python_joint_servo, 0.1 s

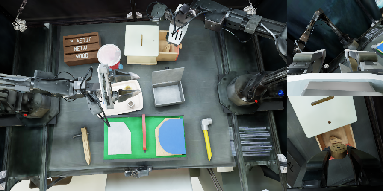R joints -38 -2 18 1 57 -16, 237 -148 151, 16 22 -96, 93 -36 7, 36. L joints -3 -10 45 -7 -35 52, -5 -2 282, 0 -100 0, -71 0 -71, 42. Camera -168 -18 852, 21 -1 -98, -6 -100 -1
right.servo_j([-0.661, -0.027, 0.315, 0.017, 0.990, -0.285])
right.gripper.move(0.036)
left.servo_j([-0.051, -0.172, 0.781, -0.124, -0.616, 0.899])
left.gripper.move(0.042)

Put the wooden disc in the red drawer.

right.servo_j([-0.670, 0.005, 0.312, 0.017, 0.991, -0.305])
right.gripper.move(0.000)
left.servo_j([-0.053, -0.175, 0.800, -0.125, -0.617, 0.904])
